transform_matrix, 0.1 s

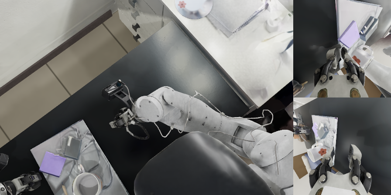R 386 -10 69, 31 51 -80, 6 -86 -51, 45. L 410 326 21, -5 -57 -82, -6 -82 58, 0. Camera 174 28 1206, 18 -15 -97, -63 -78 0
right matrix: 0.948 0.061 0.312 0.386 -0.111 -0.856 0.505 -0.010 0.298 -0.513 -0.805 0.069; gripper: 0.045
left matrix: 0.997 -0.062 -0.055 0.410 -0.082 -0.815 -0.573 0.326 -0.009 0.576 -0.818 0.021; gripper: 0.000

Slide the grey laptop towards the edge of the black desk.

right matrix: 0.963 0.040 0.268 0.373 -0.114 -0.835 0.538 0.009 0.245 -0.548 -0.799 0.063; gripper: 0.044
left matrix: 0.996 -0.068 -0.058 0.403 -0.089 -0.803 -0.590 0.325 -0.007 0.592 -0.806 0.022
